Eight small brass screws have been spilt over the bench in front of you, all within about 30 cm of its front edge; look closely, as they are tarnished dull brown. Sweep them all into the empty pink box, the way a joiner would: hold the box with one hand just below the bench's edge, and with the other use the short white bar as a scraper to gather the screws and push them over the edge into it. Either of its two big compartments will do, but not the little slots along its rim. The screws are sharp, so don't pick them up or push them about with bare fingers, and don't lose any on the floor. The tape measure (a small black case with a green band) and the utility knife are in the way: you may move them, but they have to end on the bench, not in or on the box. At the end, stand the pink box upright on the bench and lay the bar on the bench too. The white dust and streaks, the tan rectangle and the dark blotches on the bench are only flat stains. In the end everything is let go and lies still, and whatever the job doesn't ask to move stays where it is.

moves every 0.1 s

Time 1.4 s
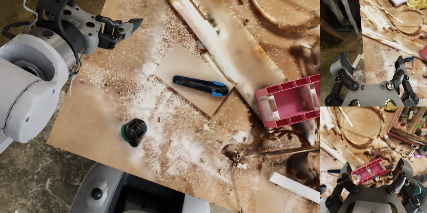C587 R606626287512583554598499479121e621598182 L483621303538559571588499453121e407632223

R493503499500496500500 L501503496499501501500
R486506498500492500500 L501506492498502502500
R472514494499483500489 L503513480495506505495e479483502
R461520492499477499489e504499492 L504518471493509508495e473477504
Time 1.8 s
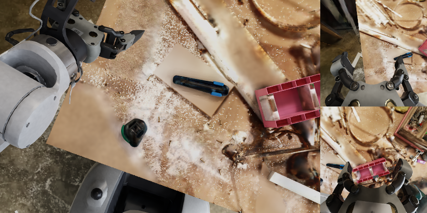C587 R597629286502583556600499497115e621599181 L484625298539564566586501448118e403629223

R454524490498474499484e503498494 L503523465492511511493
R454524489498472499490 L505527459490512511500
R453523490499472500486 L506528457490512511494e482479505
R451526489498472499491 L506528457490512511500e482475509
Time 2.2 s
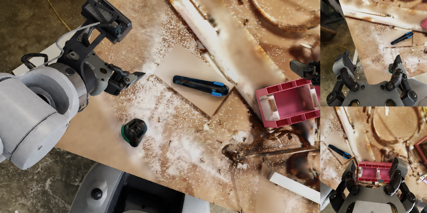C587 R578638282482584551593498537098e621600180 L485636281538578549575505434111e396622225

R449526489498472499486 L504527458491513511493
R448524490498472500490 L505527458490513511495
R450525490498472500486e491503517 L505527457489512511494e493472522
R450525491498472500491e488503520 L504526458490512512500e497470526
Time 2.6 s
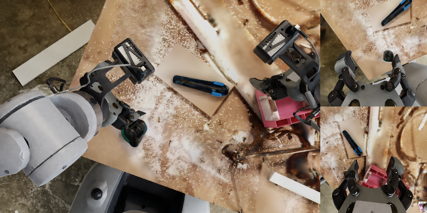C587 R560647279465585539573498568083e619603185 L487646265533589532564504423105e393614230

R451524491498472500487 L504526459491513512493
R450523492499472500491 L505526459491513511495
R452523491499473500487 L504524464491511510494
R453523491498474500491 L504521468492510509500
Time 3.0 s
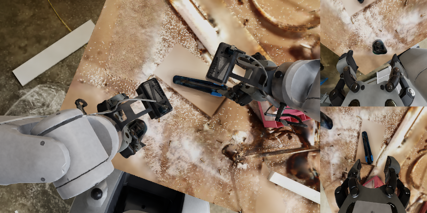C587 R539657274453586519535499594066e611606195 L489658247521597513547501412097e397607240

R465517493498481499492 L503514479495507506500
R476511496499488500500 L502508487497504503500
R489505499500494500500 L500504495
R496502500 L500502498e501494505
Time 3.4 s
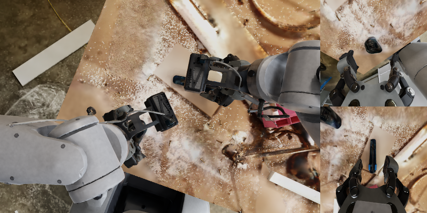C587 R530661273451586510520500598061e605607201 L489661242518598508543500410096e400605244

Le501494504
hold
hold
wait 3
R500509500500501500500 L499509500
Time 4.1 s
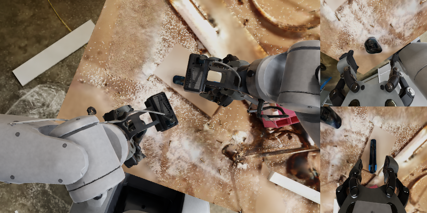C587 R530662273451586510520500598061e605608201 L489661243518598509543500410096e400604245

R499518500 L499518499
R498530497499503500500 L498528497
R497535496499503500500 L498533497e500499501
R497528495499502500491 L498526496499501501491e502495504
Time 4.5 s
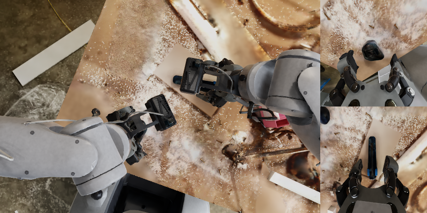C587 R530671273452587512523499597061e604612200 L490670242519598509543500410096e399605244

R498518497499501501491 L497516499500501502491
R499507499499500501460 L500506500500500500460
R500503499499500500460 L501502499500500500460
R499501499500500500460 L500501499500500500460
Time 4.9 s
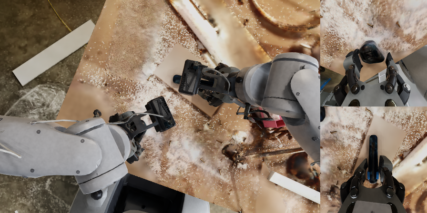C587 R530675272451586512524500597031e603613199 L489674242518598508542500409070e400605244

R500501499500500500469 L499501502500500500460
R500501499500500500470 L499501502500500500460
R500501499500500500470 L499501501500499500460
hold
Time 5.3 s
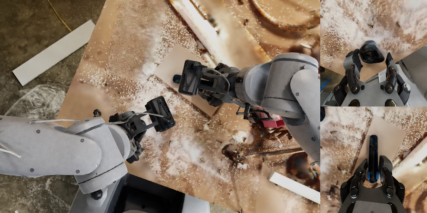C587 R530675272451587512524500597031e603613199 L489674242518598508542499409070e400605244

hold
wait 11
R500490500 L499496501
R500480500 L499491501
R503455501 L501483502
